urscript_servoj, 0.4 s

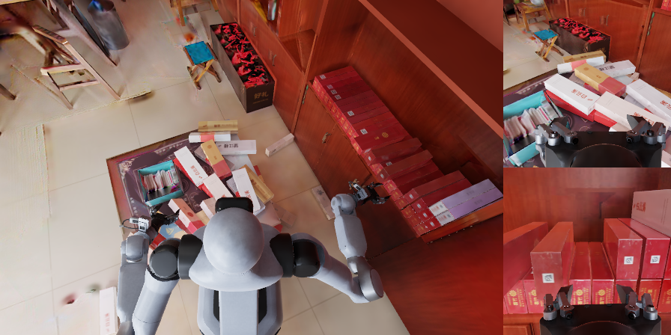R joints -82 42 41 99 64 2 64, 369 -739 134, 33 -91 -26, -94 -34 1, 66. L joints 121 -70 -70 -136 -28 30 28, 298 322 130, 78 -24 -58, -28 -96 2, 90. Camera -168 -24 1360, 48 -3 -88, -2 -100 2
servoj([-1.4257, 0.7312, 0.7108, 1.7198, 1.1217, 0.0279, 1.1169]) # right
rq_move(67) # right
servoj([2.1117, -1.2137, -1.2293, -2.3795, -0.4840, 0.5213, 0.4929]) # left
rq_move(0) # left

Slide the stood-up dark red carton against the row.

servoj([-1.1947, 0.7600, 0.5329, 1.6551, 1.0707, -0.0088, 1.1623]) # right
rq_move(51) # right
